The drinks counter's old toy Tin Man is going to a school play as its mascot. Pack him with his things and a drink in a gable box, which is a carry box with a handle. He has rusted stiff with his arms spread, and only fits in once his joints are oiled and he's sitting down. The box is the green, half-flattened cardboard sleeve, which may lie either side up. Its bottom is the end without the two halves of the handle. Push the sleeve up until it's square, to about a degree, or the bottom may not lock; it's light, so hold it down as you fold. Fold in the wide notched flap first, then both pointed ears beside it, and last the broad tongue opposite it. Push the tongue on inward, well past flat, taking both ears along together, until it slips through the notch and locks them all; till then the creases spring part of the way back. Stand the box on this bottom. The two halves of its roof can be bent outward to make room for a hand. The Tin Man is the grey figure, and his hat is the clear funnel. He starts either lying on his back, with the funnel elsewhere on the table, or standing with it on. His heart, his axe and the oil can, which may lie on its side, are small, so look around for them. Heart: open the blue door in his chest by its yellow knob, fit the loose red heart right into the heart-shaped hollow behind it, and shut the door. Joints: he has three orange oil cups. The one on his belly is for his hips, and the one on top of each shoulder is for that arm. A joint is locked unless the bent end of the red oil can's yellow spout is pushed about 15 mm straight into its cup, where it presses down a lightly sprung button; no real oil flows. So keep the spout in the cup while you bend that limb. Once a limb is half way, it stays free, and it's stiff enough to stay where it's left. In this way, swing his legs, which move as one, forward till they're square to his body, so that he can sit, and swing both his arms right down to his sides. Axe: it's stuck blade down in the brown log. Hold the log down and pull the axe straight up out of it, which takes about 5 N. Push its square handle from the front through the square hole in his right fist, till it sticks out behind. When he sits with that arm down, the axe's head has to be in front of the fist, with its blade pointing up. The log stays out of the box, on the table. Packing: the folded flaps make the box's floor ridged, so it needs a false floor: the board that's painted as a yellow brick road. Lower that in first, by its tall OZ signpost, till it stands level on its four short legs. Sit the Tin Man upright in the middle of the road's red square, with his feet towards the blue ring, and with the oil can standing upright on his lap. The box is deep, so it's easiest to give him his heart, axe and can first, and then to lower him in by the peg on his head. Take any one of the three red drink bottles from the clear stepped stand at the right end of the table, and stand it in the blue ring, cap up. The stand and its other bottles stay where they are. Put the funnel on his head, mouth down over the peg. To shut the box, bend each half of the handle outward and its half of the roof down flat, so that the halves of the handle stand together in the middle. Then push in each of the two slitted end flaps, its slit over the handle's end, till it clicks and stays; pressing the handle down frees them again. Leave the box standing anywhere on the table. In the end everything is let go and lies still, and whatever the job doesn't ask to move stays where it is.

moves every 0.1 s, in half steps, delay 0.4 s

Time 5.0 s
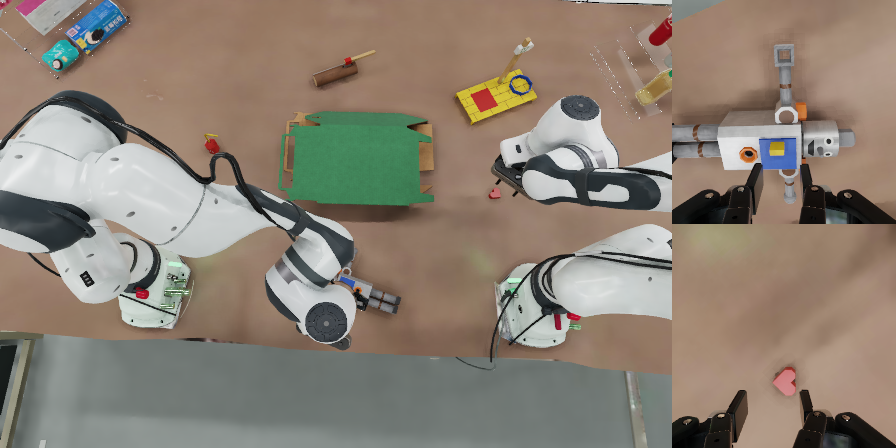C575 R619756345503600493424507564050e648611266 L504753274509596526406499535036e411619299

L509516495
L508514497
L508516497
L508518497
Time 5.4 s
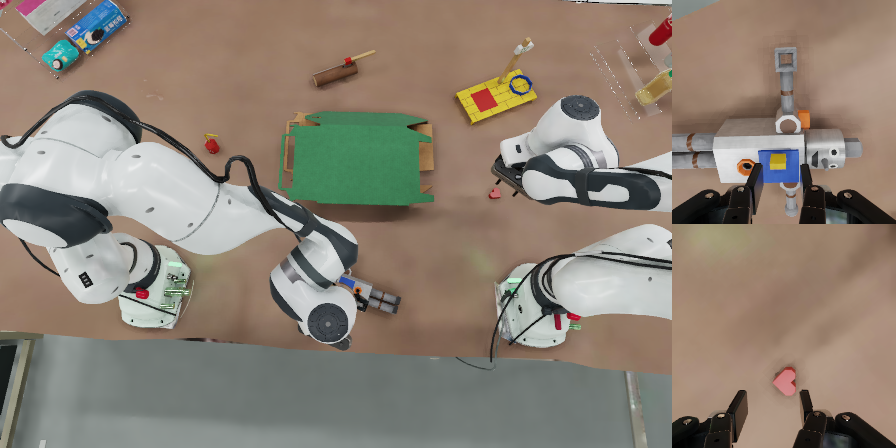C575 R619756345503600493424507564050e648611266 L504757274509596525406499535036e414621300

L508516497
L507512494
L507508494
L509504495
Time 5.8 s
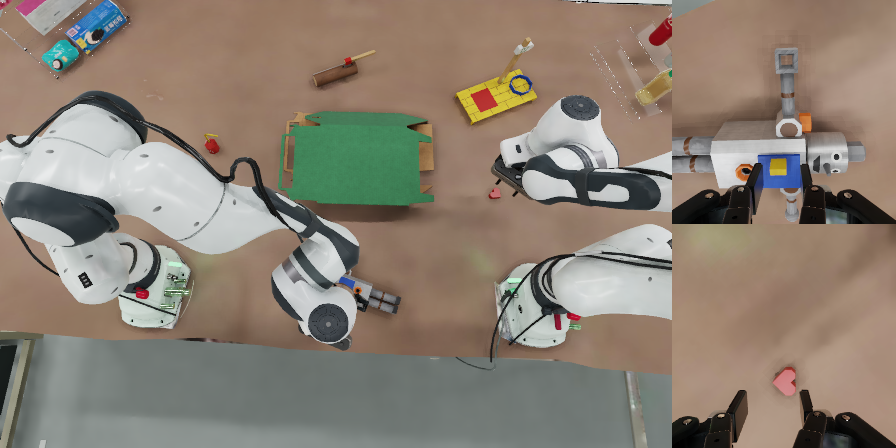C575 R619756345503600493424507564050e648611266 L505759274509596525406499535036e416622301

L508502497
L508502497
L507502499
L505502498
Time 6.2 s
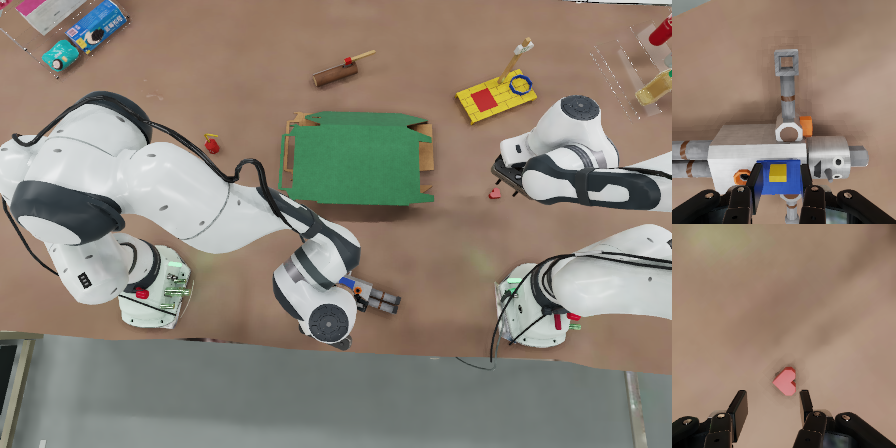C575 R619756345503600493424507564050e648611266 L505760274509596525406499535036e417622301

L505502498
L505502498501498498464
L506502496501498498464
L506502496501498498467
L505502498501498498477
L505502498501498498485
L505502498501498498485
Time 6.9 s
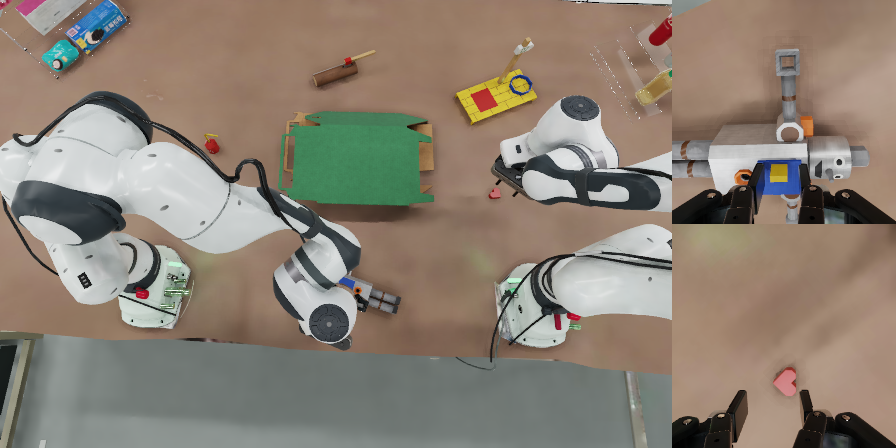C575 R619756345503600493424507564050e648611266 L505760274509596525406499535023e417623301

L505502498501498498485
L505502498
L505502498
L505502498
L505502498
L504498500487498505490
L505492502472498510490
L507488505456498516490
L506486507449500517490
L507486510446500518490
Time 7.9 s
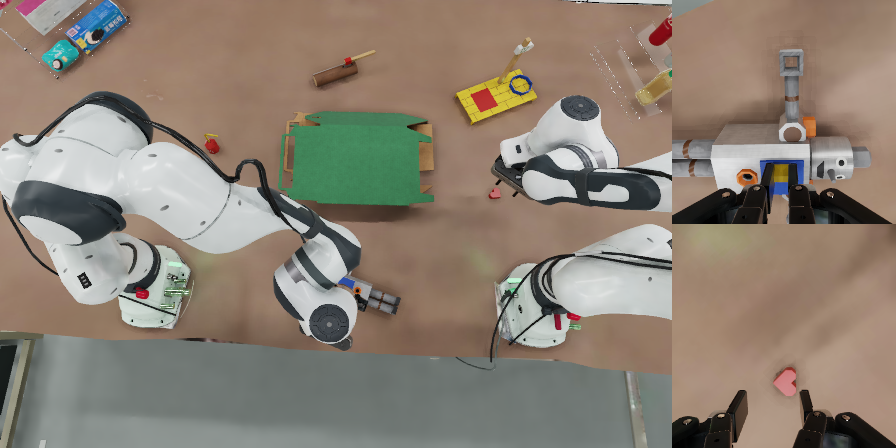C575 R619756345503600493424507564050e648611266 L505760274509596525406499535015e417623303

L506486507446502518490
L507488505444502519490
L505488502444502519490
L505488502443502521490
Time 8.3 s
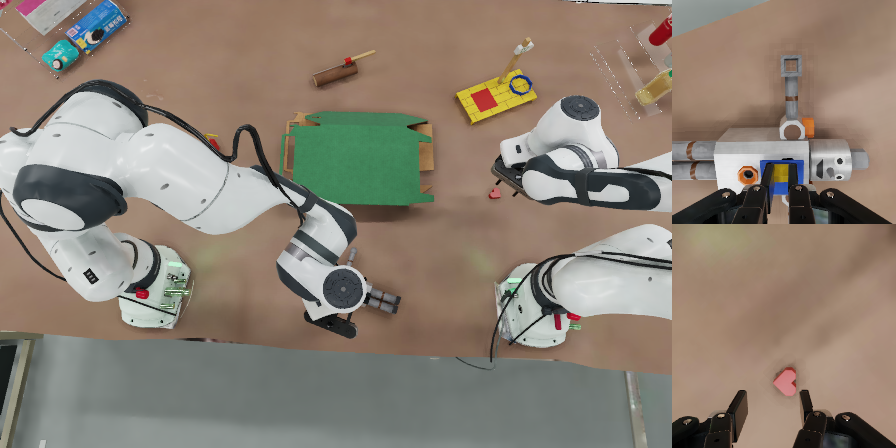C575 R619756345503600493424507564050e648611266 L505758275501600504406499533015e415623309

L505490502443502521490
L505490502440504522490
L505492502440504522490
L506492501438502521490
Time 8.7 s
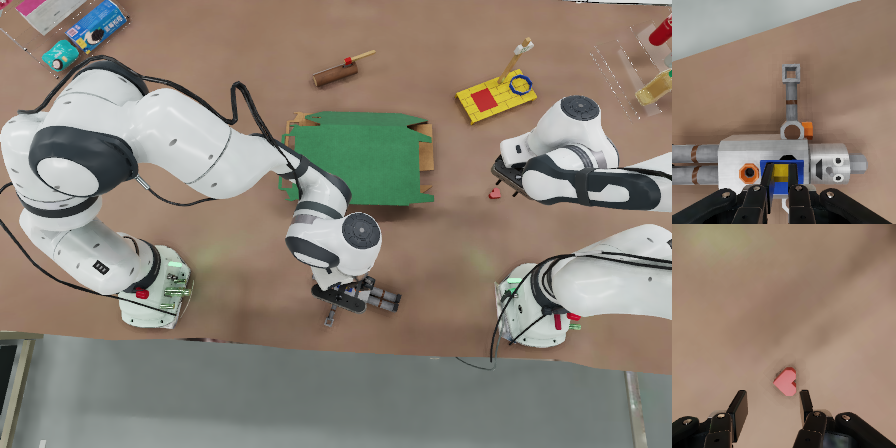C575 R619756345503600493424507564050e648611266 L506756277492597479406500533015e415628321

L506494501438502521490
L503496497454500515517
L504500495472500510517
L502502495485500504517
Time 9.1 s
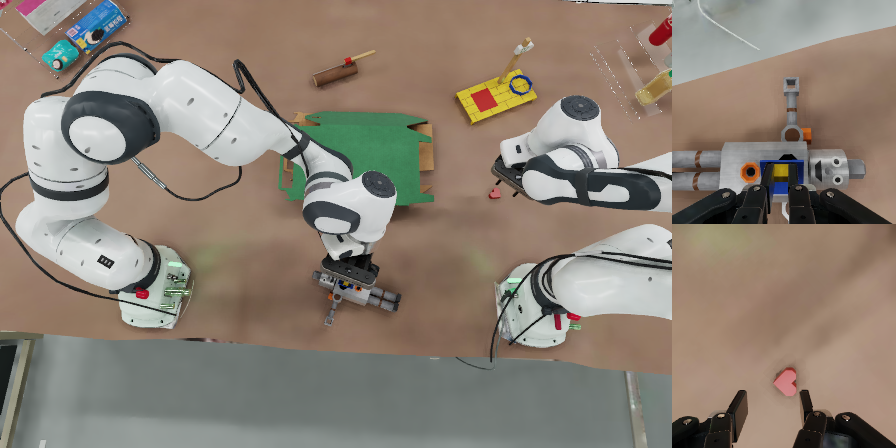C575 R619756345503600493424507564050e648611266 L507755279483587455406499534015e416637334

L500496491492502503509
L498490495497504503500
L497488497
L496486498
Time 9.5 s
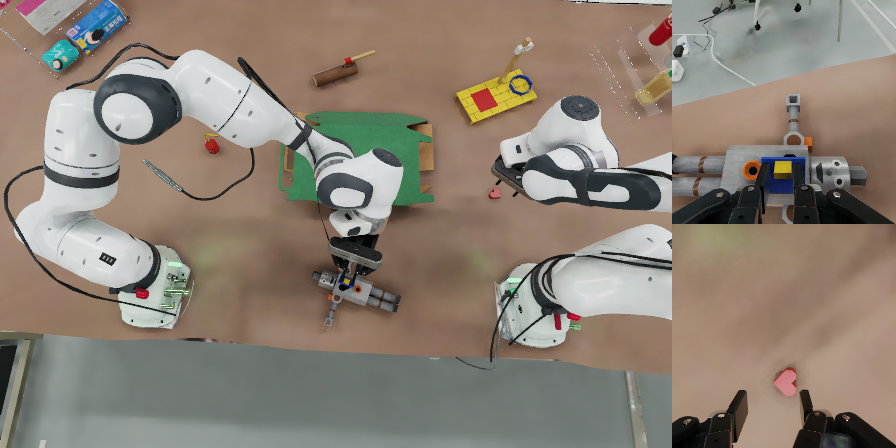C575 R619756345503600493424507564050e648611266 L508756280479577439405500533032e418647343

L497488497
L495488498
L495488498
L495488498
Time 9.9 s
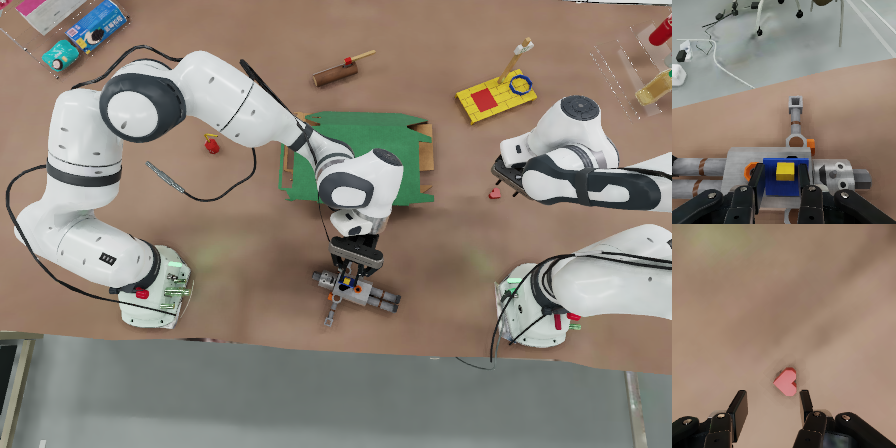C575 R619756345503600493424507564050e648611266 L508756279479576439405500533032e418648344

L500464511
L505440524
L502444510513504495500
L491456490529502489500
L476474470545502487489
L467488461557500484489
L461502463563498482481
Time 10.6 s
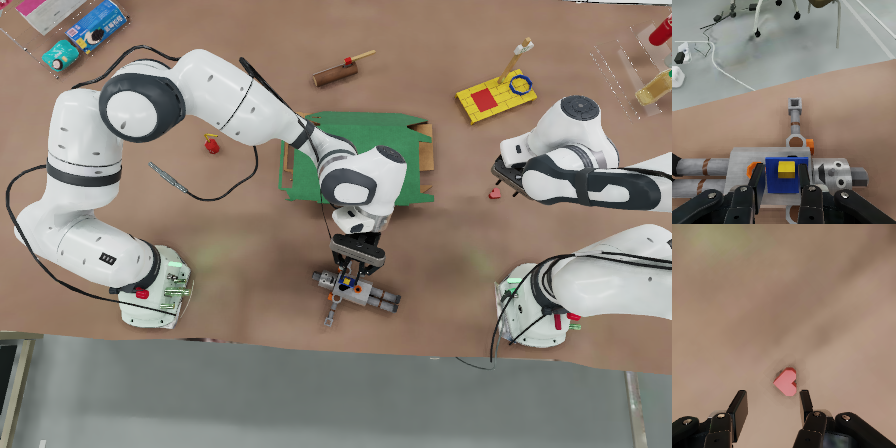C575 R619756345503600493424507564050e648611266 L510752281479576439406501534032e418646343

L461508470565498481489
L463520480565496481480
L468526488566496479489
L476538505564496478490
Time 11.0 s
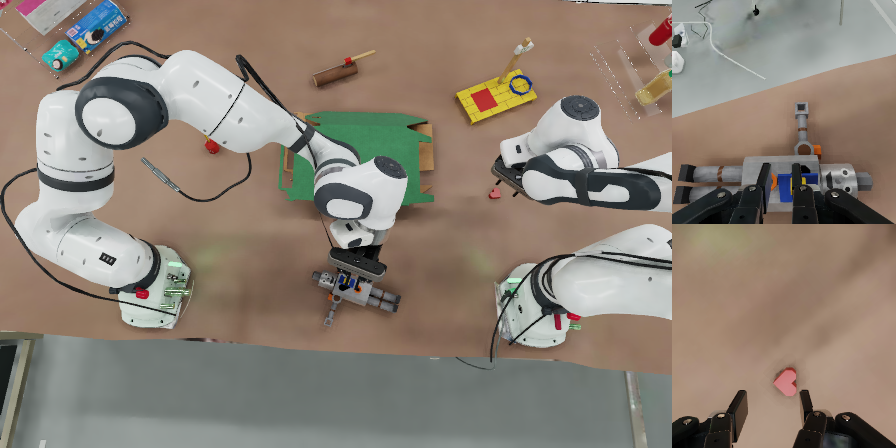C575 R619756345503600493424507564050e648611266 L509748274484587453406502535020e416638335

L484544517562496477500
L497532538545496482500
L505516548527496488500
L510504552513496490500
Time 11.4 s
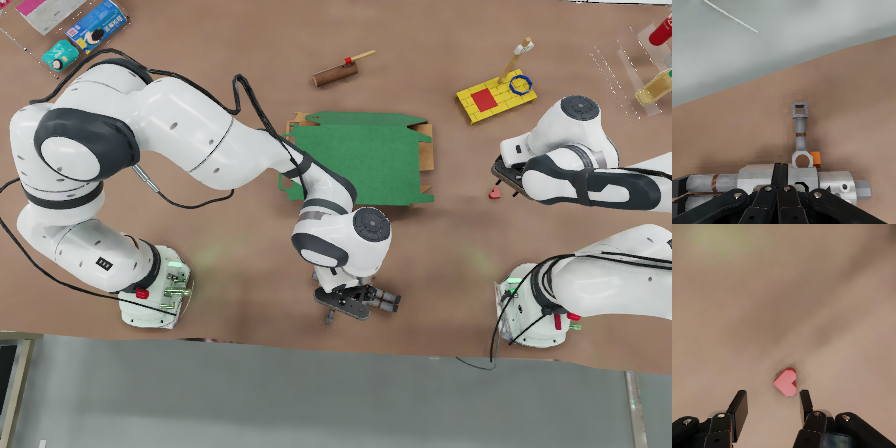C575 R619756345503600493424507564050e648611266 L505752267492598481407500536000e415627320

L510500552507496494500
L508498543504496495500
L506496535
L506494527
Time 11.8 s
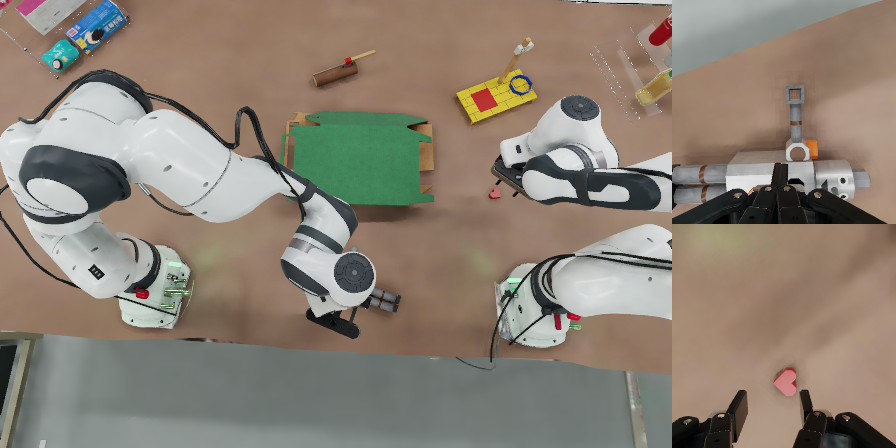C575 R619756345503600493424507564050e648611266 L506757271498600498407499536000e416624312

L507494525
L506494527
L507494529
L508494532
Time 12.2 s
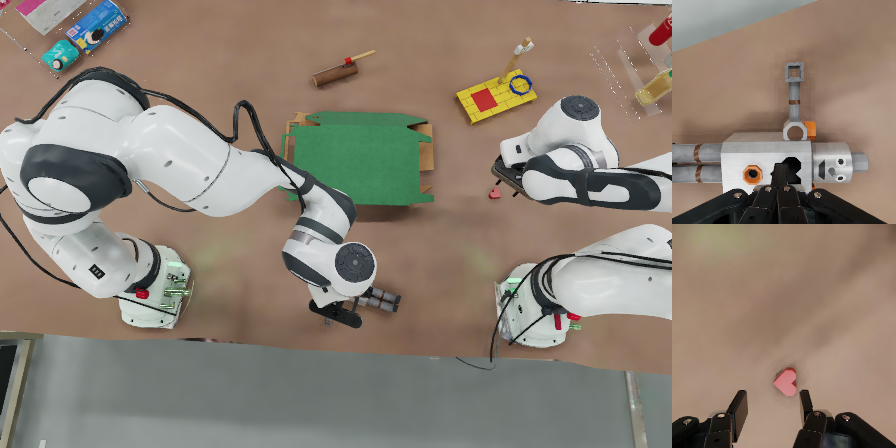C575 R619756345503600493424507564050e648611266 L506757275498600498406499533000e415624312

L506494527
L505496519
L503496514
L501496512
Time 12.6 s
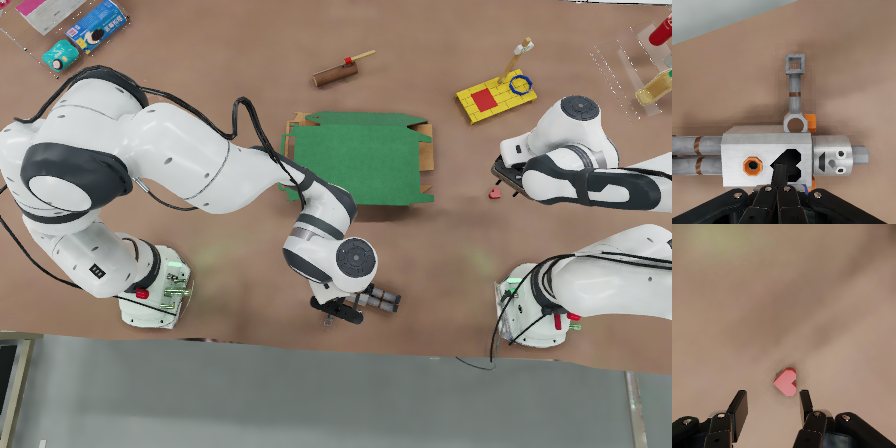C575 R619756345503600493424507564050e648611266 L507757277499600498406499533000e415624313

L501496512
L501496512
L501496512
L500496511
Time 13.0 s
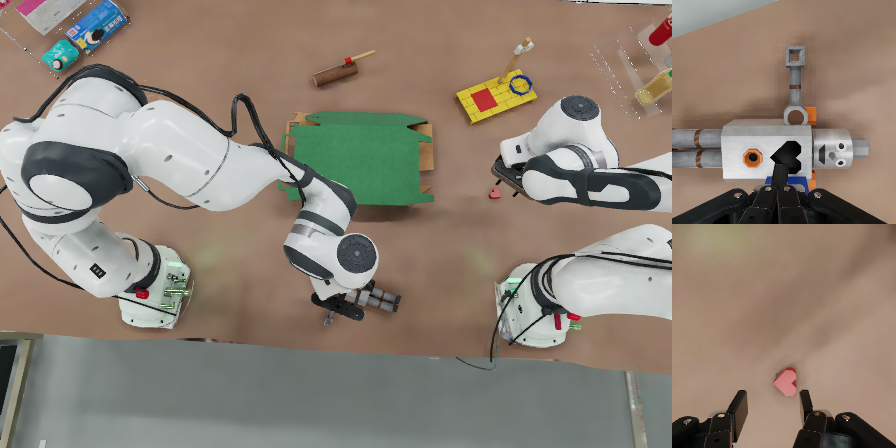C575 R619756345503600493424507564050e648611266 L508757279499600499406499533000e415624313

L499496508
L498498504
hold
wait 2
R500530509 L491472485
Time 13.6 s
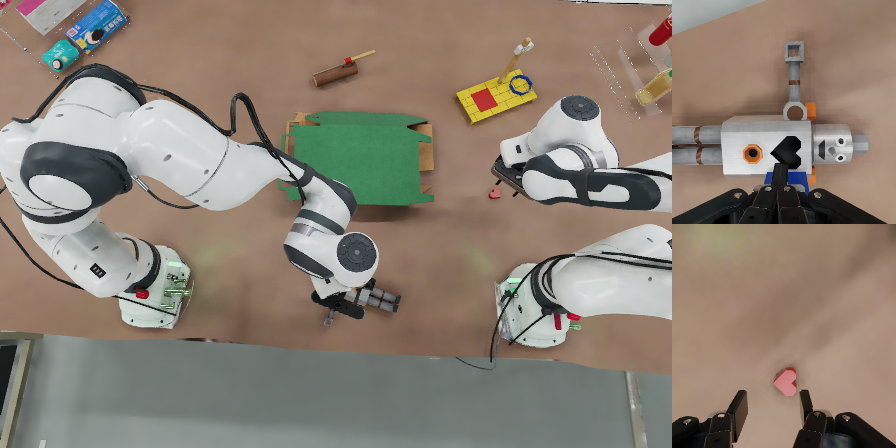C575 R619756345503600493424507564050e648611266 L508756280499600499406500534000e414624313

R501560518 L486446468
R501590518 L483414464
R501614513 L476392470
R501600507 L479388532491486505500
R501580507 L485394589481472505500
R500558509 L493424645467454505500
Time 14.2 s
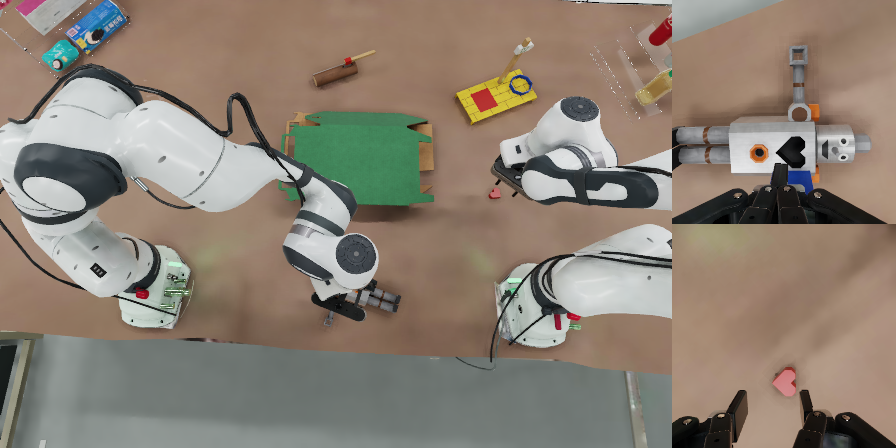C575 R619760346502600494424506565050e646610272 L509751276502600498406502535000e411622311

R498542514 L501452673457444503500
R495528515 L505472674450440500514
R495520515 L512478662446438498500
R496514514 L520478655444436493505
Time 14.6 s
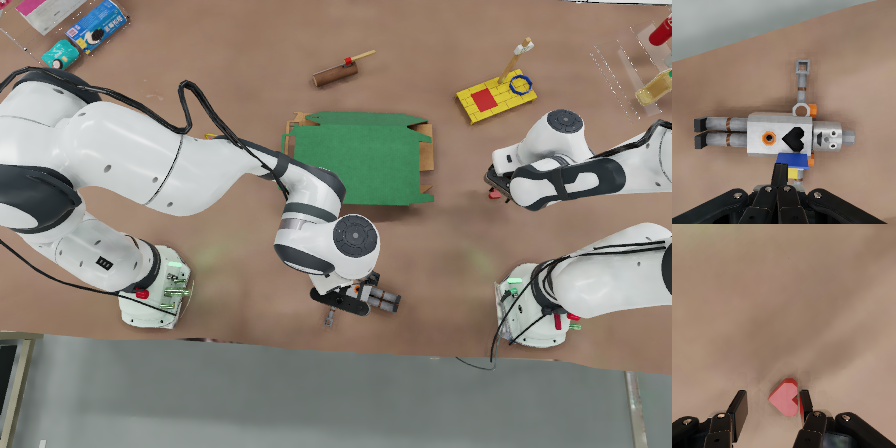C575 R620772344504600492424508564050e639610286 L509735286502600491403504523000e402616306

R496510514 L528478650443434490500
R496510514 L531478649445434487500
R494510513 L530478651445432485500
R494510513 L518482654449430482507
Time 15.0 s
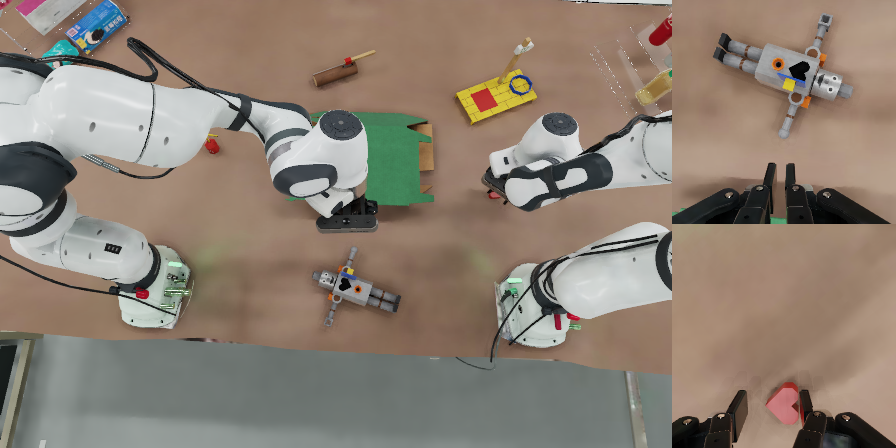C575 R620774345504600492424508564050e636610290 L509732317511596474401508488014e396616313

R495510511 L506486656452428481507
R495510511 L486490657459424480509
R495510511 L469494657461422479500
R495510511 L454498655467422477507
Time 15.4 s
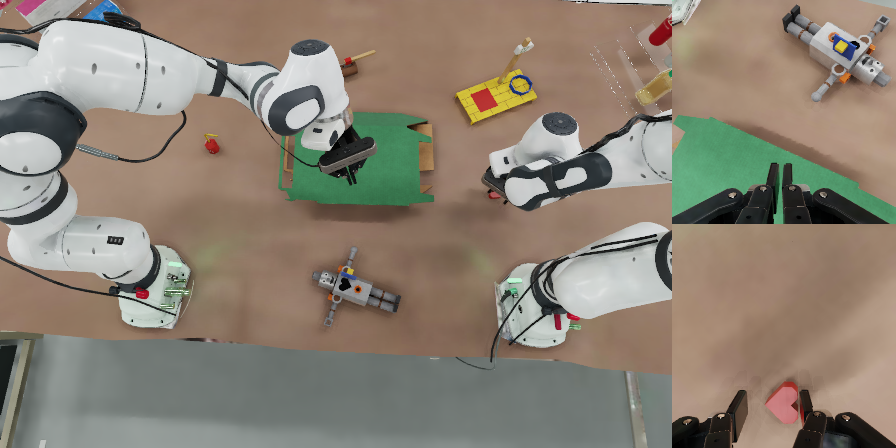C575 R620774345504600492424508564050e636610290 L510730345529588462412509453009e391619325

R495510511 L444502652470422478500
R498510510 L439506650477422479506
R499508506 L439506650479420478500
R500504504 L439504650484420478506
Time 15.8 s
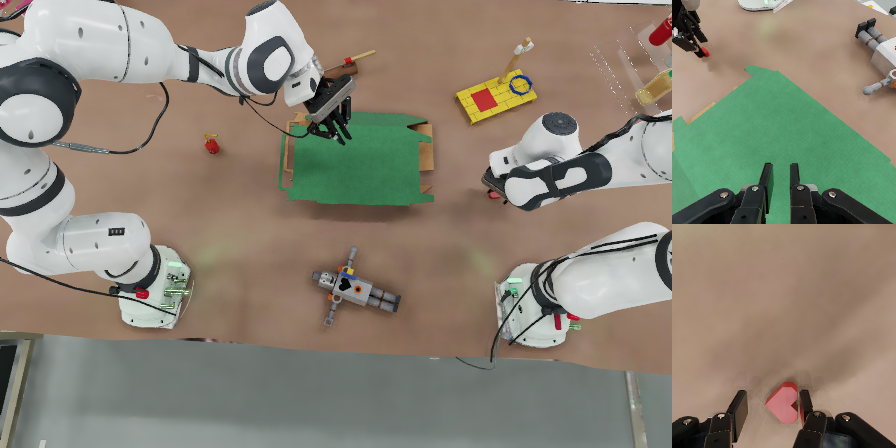C575 R620774345504600492424508564050e636610291 L504729373553577465438506421018e384622333

L441504651485420478500
L450512655489420480505
L463520659490420478500
L506542656493426477500
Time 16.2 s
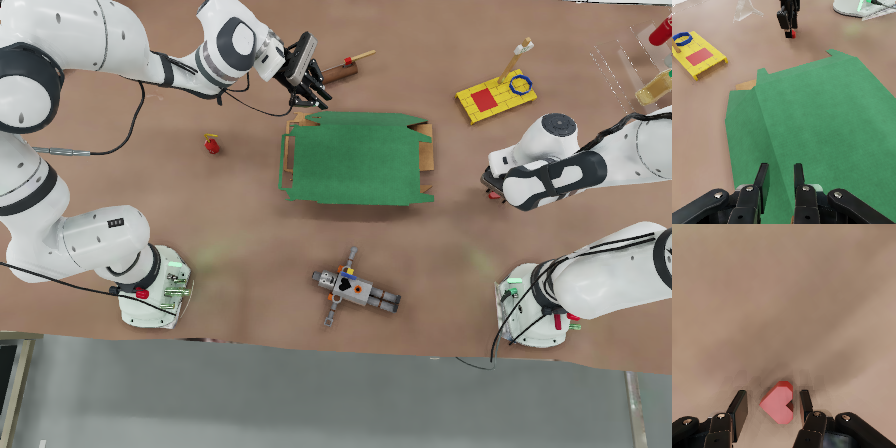C575 R620775346503600493424507564050e635611292 L491730400571569486476504403024e376624336

L548562654495430476500
L598586641492452479500
L631608629489470480500
L607592595489484484500
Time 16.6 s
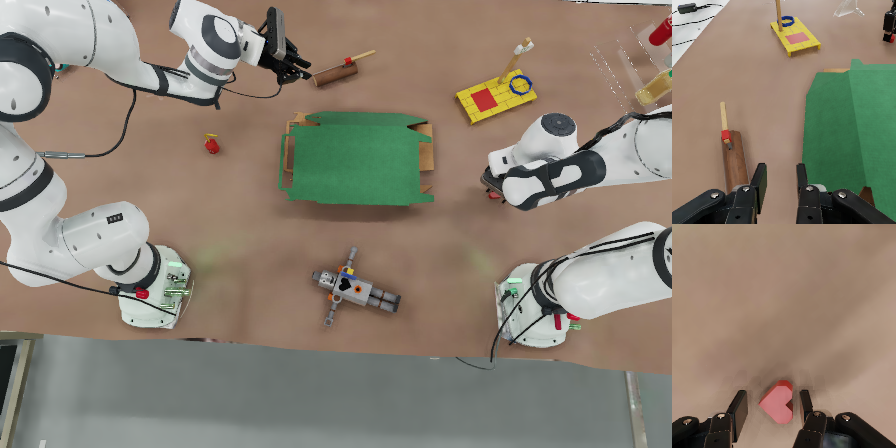C575 R620775346503600493424507564050e635611293 L480732425574565517518505402029e372630343

L570564565491490490500
L536532538493492490500
L516510522494494493500
L511502514494494493500
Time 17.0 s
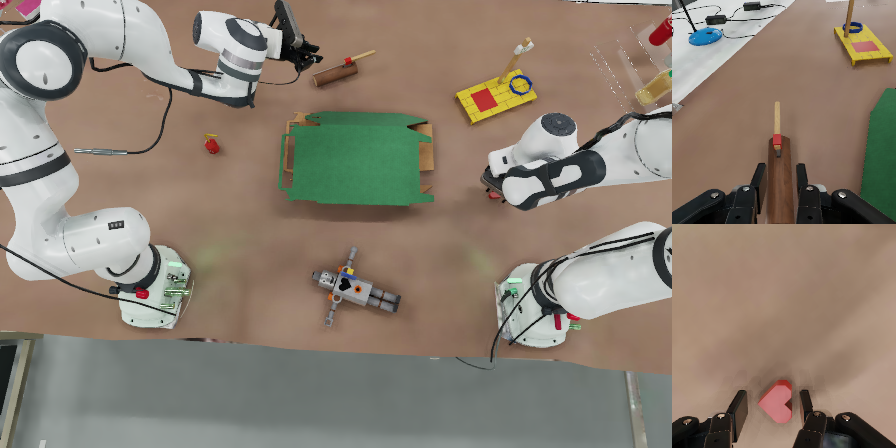C575 R620775346503600493424507564050e635611293 L492743442573561530535504407029e376644357

L511504505493496495500
L513508501493496495500
L512510497493498495500
L512510497493498495500
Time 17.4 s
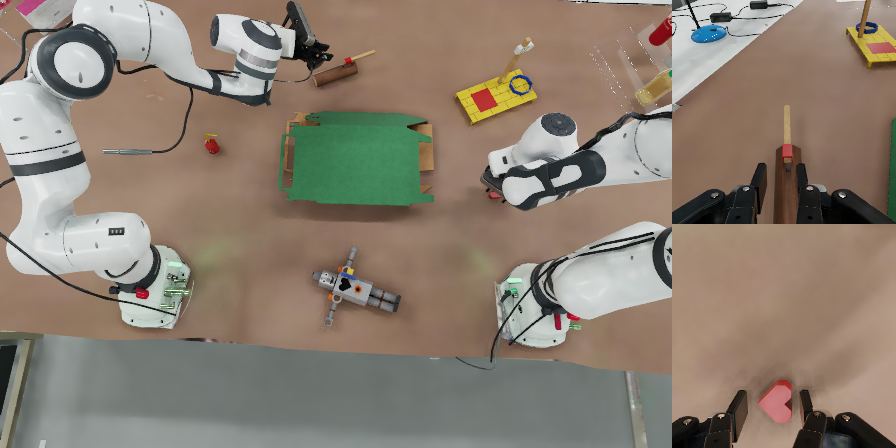C575 R620775346503600493424507564050e635611293 L496746447574560532537503407029e381651361

L512510497493498495500
L512510497493498495500
L512510497493498495500
L512510497493498495500
L512506499493498495500
L511502500495498496500
L506498501
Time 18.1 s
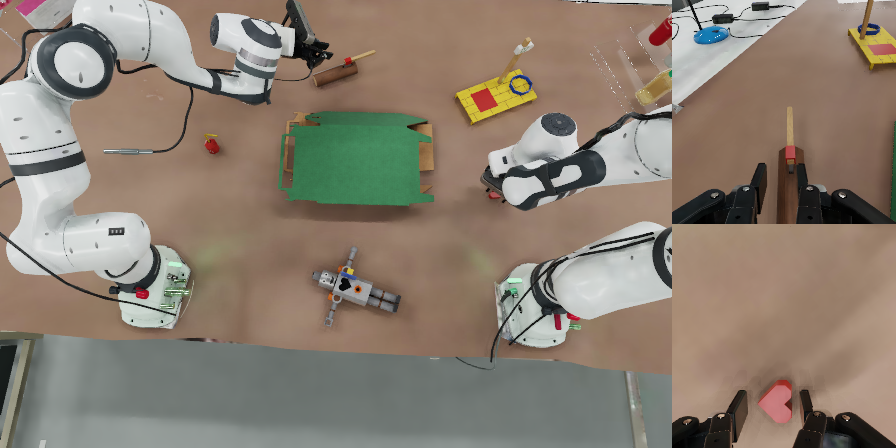C575 R620775346503600493424507564050e635611293 L496747447574560532537503407029e381652362

L504496500
L503494499
L503494499
L503496499
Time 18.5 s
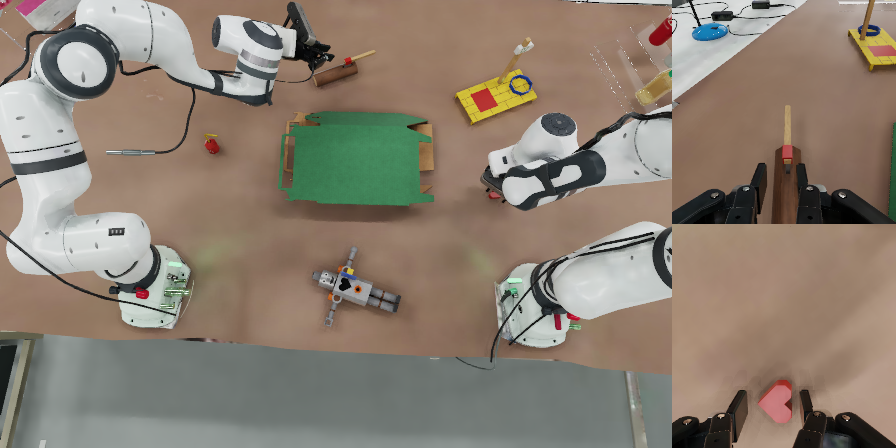C575 R620775346503600493424507564050e635611293 L497748447574559531538500408029e381653362

L503496499
L503496499
L503496499
L503496499
L503496499
R500500500500500500460
R500500500500500500460
R500500500500500500460
R500500500500500500464
R500500500500500500470
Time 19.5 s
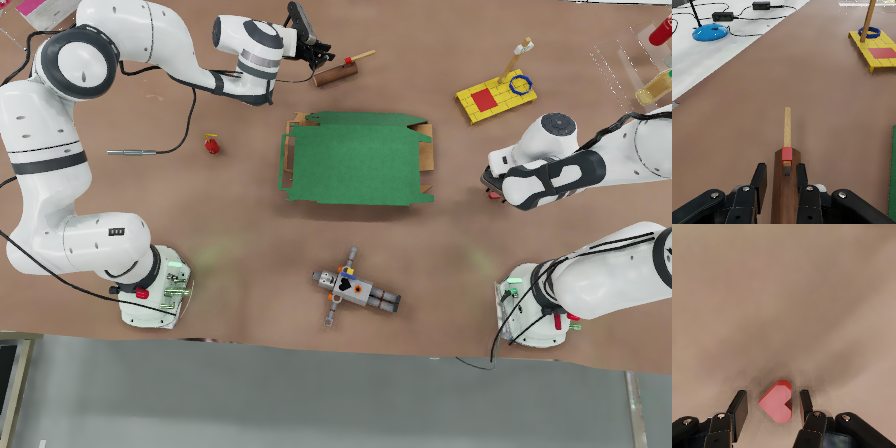C575 R620775346503600493424507564046e635611293 L497748447575559531539500408029e381653362

R500500500500500500470
R500500500500500500470
hold
hold
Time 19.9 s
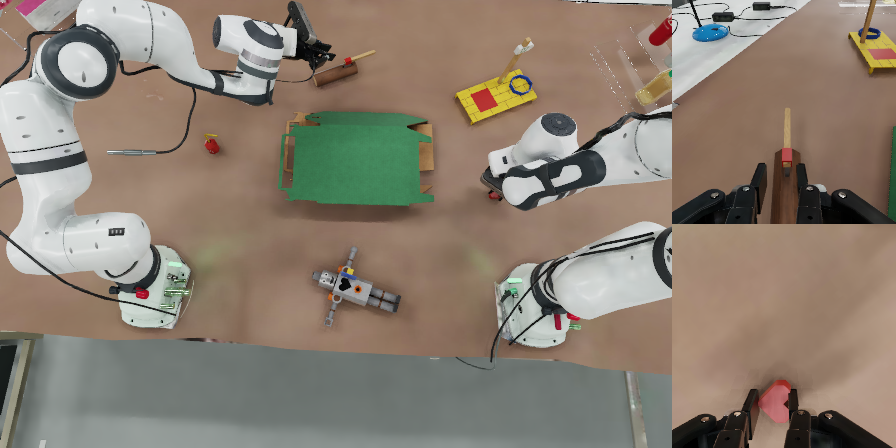C575 R620775346503600493424507564030e635611292 L497747447575559531539500408029e381653362

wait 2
R476448500499498502490
R454396502501496503490
R406370500500492504490
R367362501504492506490
R341378494504490506490
R329398486503492503490
R327424472499492502490
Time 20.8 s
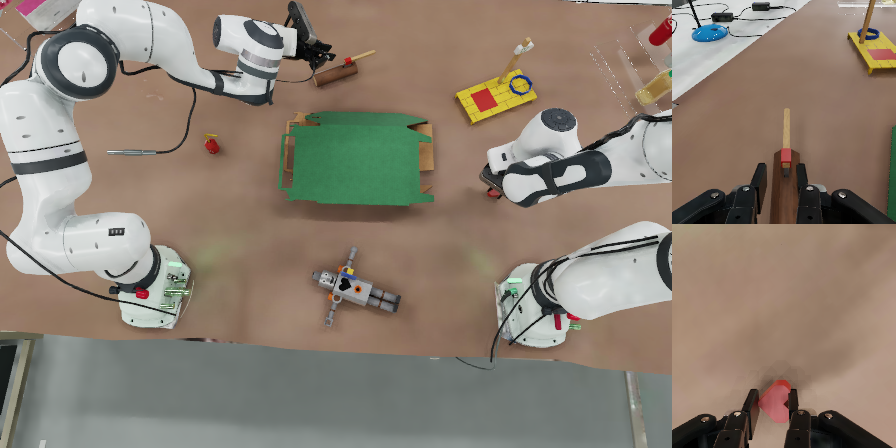C575 R614768348502600493422506562030e638610286 L497747447575559531539499408029e381653362

R326442463498492499490
R328464444498492499490
R330482430498492499490
R333498418499492497490
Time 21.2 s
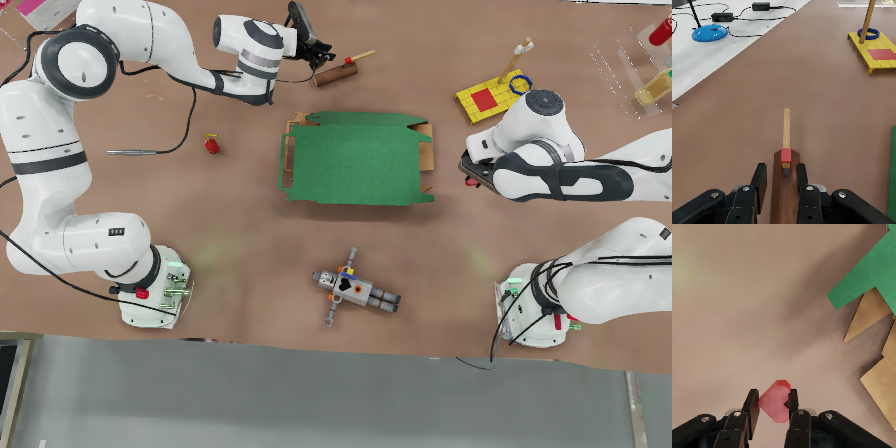C575 R588750348496600497417498556030e644610275 L497747447575559531539499408029e381653362

R333506412499492497490
R337508405500492500490
R340508397502494501490
R351502382503494503490
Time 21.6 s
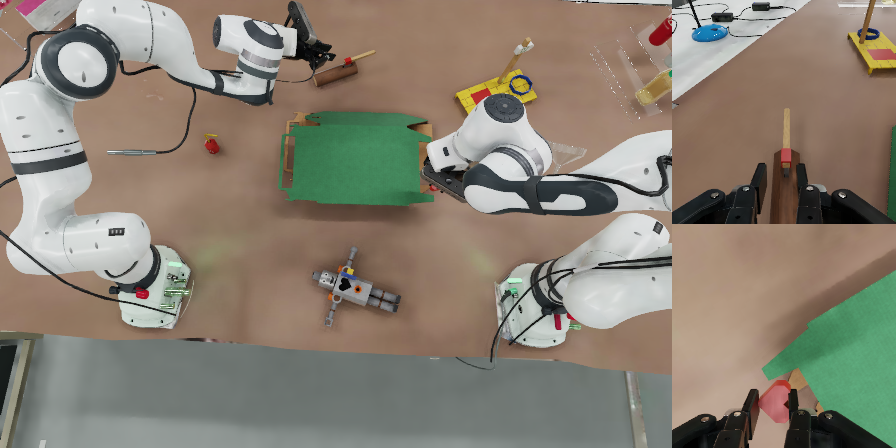C575 R562744338493600498414495550030e640610276 L497747447575559531539499408029e381653362

R361498369503494503490
R373492355503494503490
R383488348503492503490
R386490346505492504490
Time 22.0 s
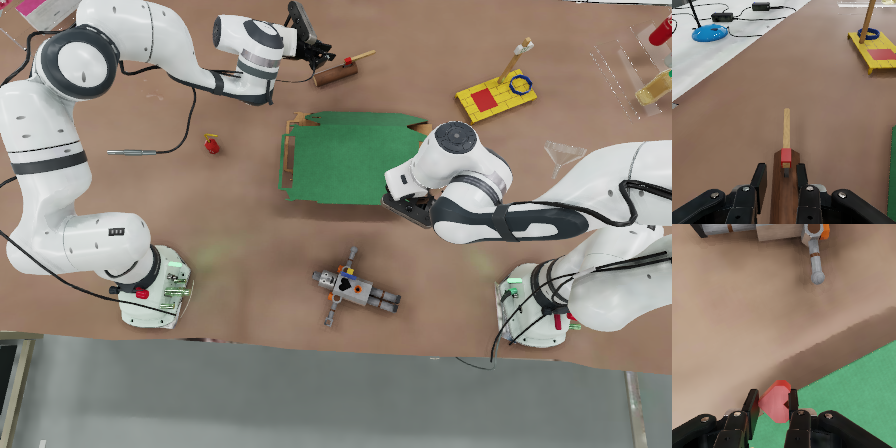C575 R538743322491600499410493544030e632610278 L497747447575559531539499408029e381653362

R387492348505492504490
R400538369505494502490
R412582387505496502490
R438584432
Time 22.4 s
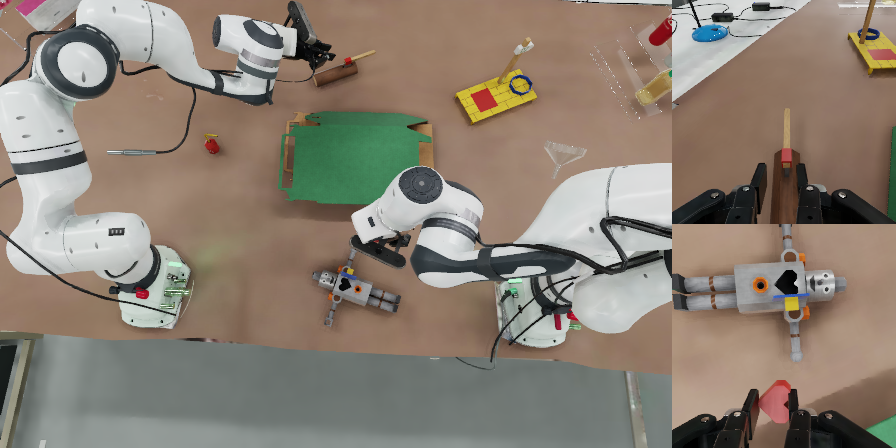C575 R520740298488599499408489538030e625610278 L497747447575559531539499408029e381653362

R461568463
R474538489
R482514501
R488502503
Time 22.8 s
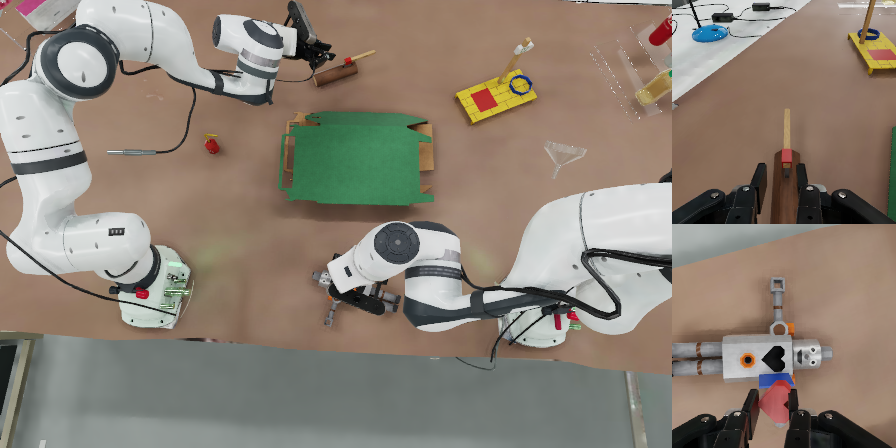C575 R508745279485599502407485532030e617612278 L497747447575559531539499408029e381653362

R491502505
R494502504
R496504505
R496504505
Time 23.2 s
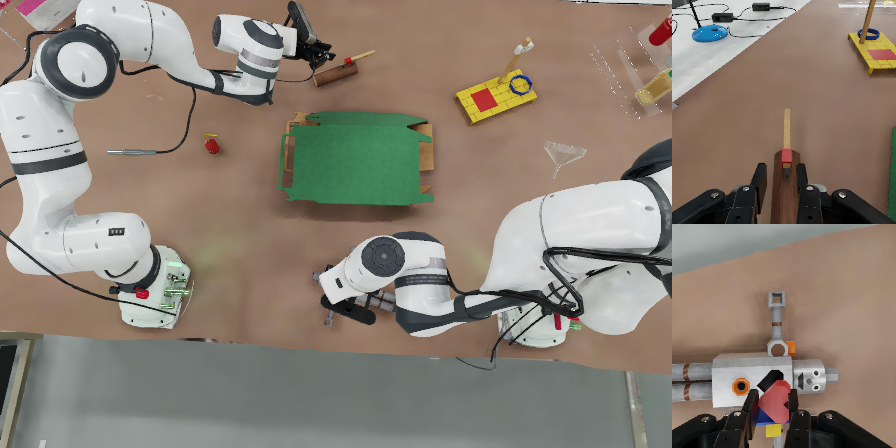C575 R506749277486599500406486533030e610614280 L497747447575559531539499408029e381653362

R496504505
R496504505
R496504505
R497504503
R496504498
R497504497
R497504497
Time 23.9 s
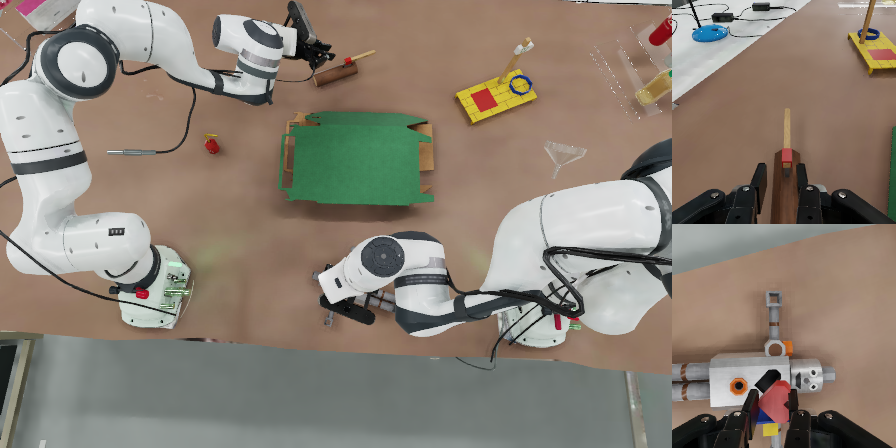C575 R506749278485599501407486533030e610614281 L497747447575559531539499408029e381653362

hold
hold
hold
hold
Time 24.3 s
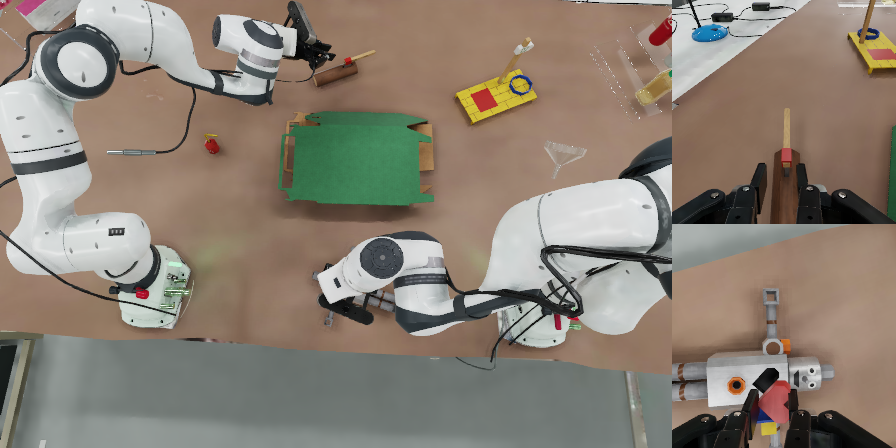C575 R505750278486599502407486534030e610614281 L497747447575559531538499408029e381653362

R500512500
R502524501500498500490
R500522500
R500526500
R500526500502498501490
R499524502
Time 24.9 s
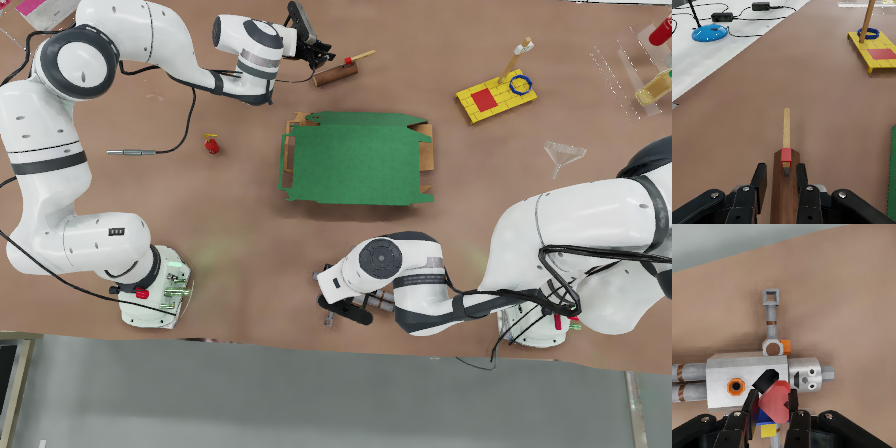C575 R505751278486599502407486534030e608615281 L497747447575559531538500408029e381653362

R501520503
R501518503
R503516503
R503518503
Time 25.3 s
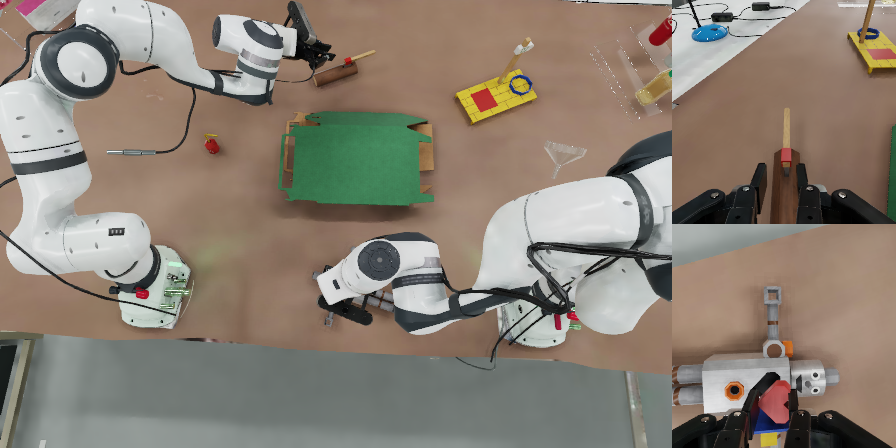C575 R505754278486599502407486533030e606616282 L497747447575559531538500408029e381653362

R505518504
R505514504
R504510506
R504506506
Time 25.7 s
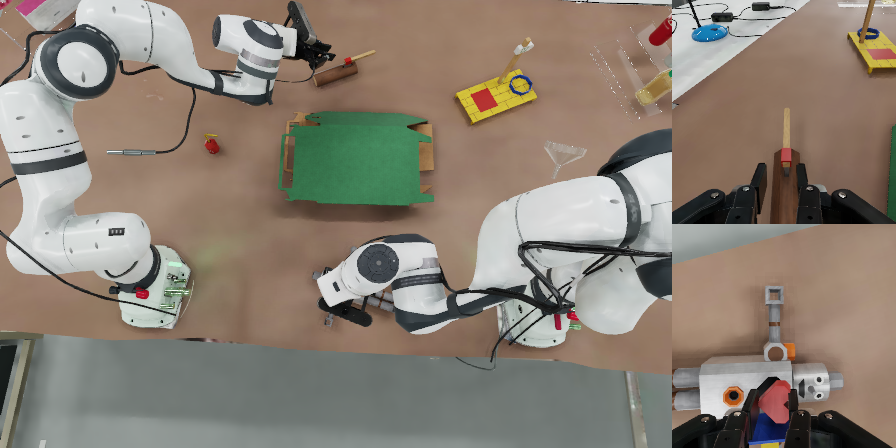C575 R505757277486599502406486532030e604616283 L497747447575559531538500408029e381653362

R504502506
R504502506
R504500506
R504500506
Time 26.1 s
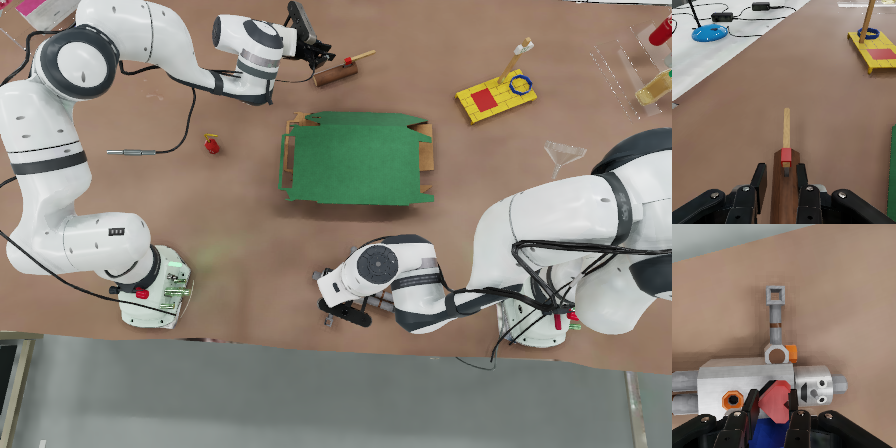C575 R505758277486599502406486533030e603617284 L497747447575559531538499408029e381653362

R504500506
R504500506
R504500506
R505500504
R505502502
R506500501
R505500498
R503498499
hold
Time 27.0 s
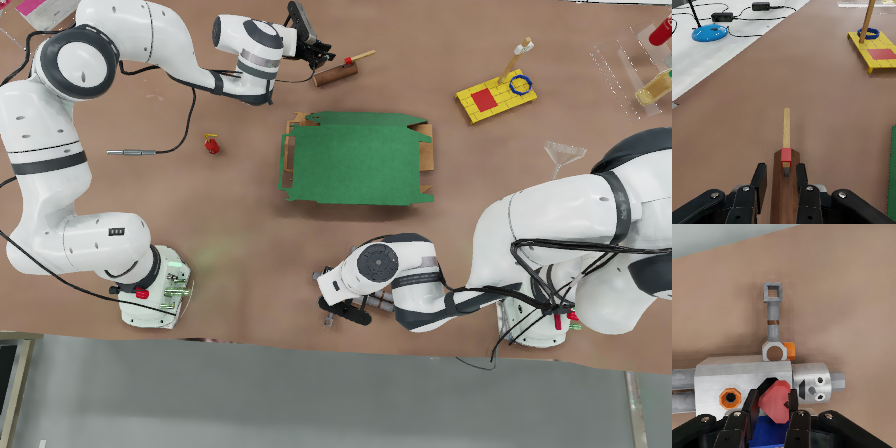C575 R505759278486599502407486533030e603617284 L497747447575559531538499408029e381653362

hold
hold
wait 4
R502498501
R502498501
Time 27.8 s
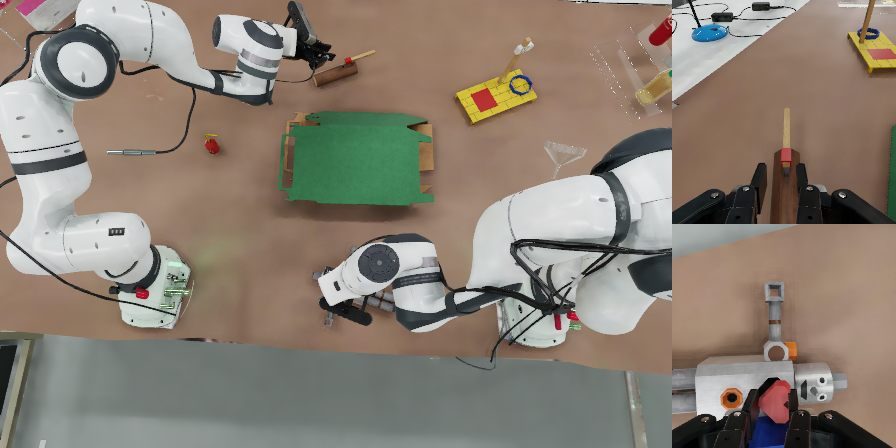C575 R505759278486599502407486533030e603617284 L497747447575559531538499408029e381653362

R502498501
R502502501
R502506501
R502510501
R500514500
R500516500
R498520499
R497518497
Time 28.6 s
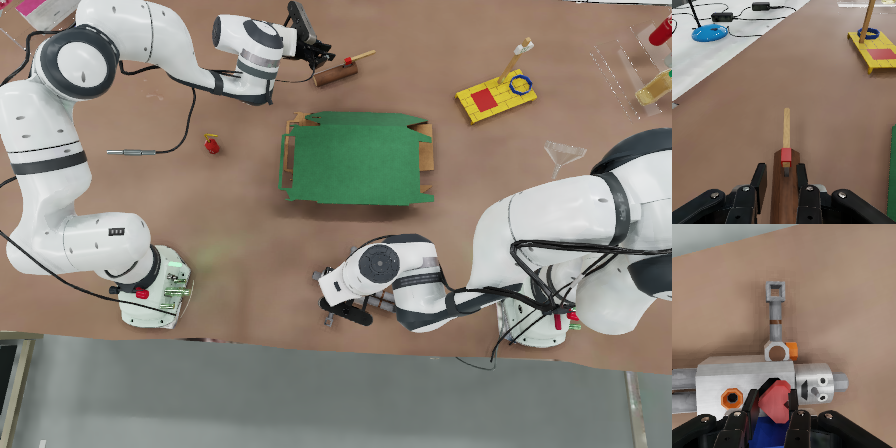C575 R506759278486599503406485532030e603617284 L497747447575559531538499408029e381653362

R495516496
R495512496
R493510495
R493510497
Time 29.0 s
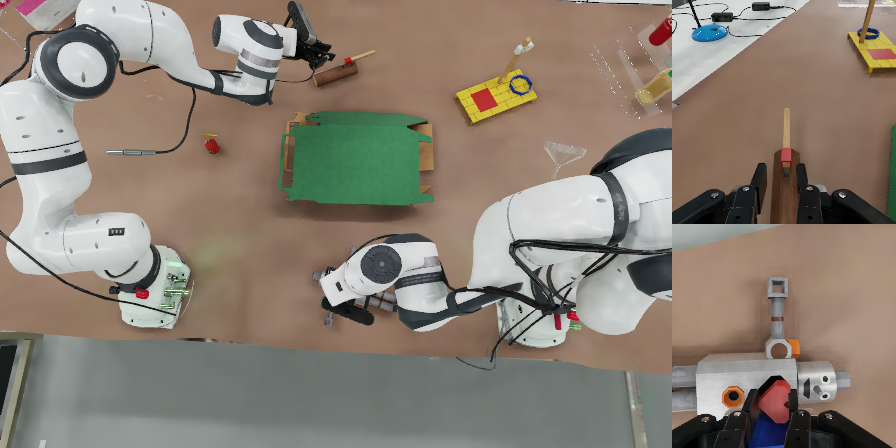C575 R506760279485599503406485532030e603617284 L497747447575559531538499408029e381653362

R495510498
R495510498
R495510498
R495510498
R493510495
R495508498
R495506498
R495506498
R495506498
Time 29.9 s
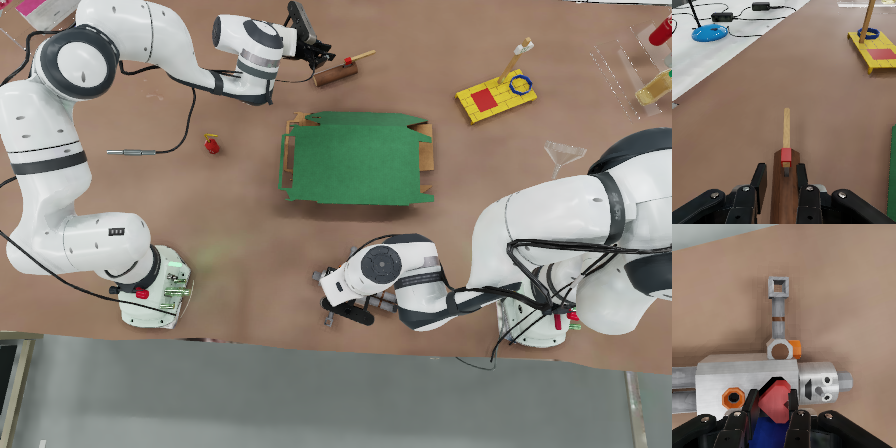C575 R506761278485599503406485532030e602617284 L497747447575559531538499408029e381653362

R495506498
R499504497
R502504495
R507504494
R512504492
R515504491
R519504491
R519504491
R519504491
R517502492
R516502494
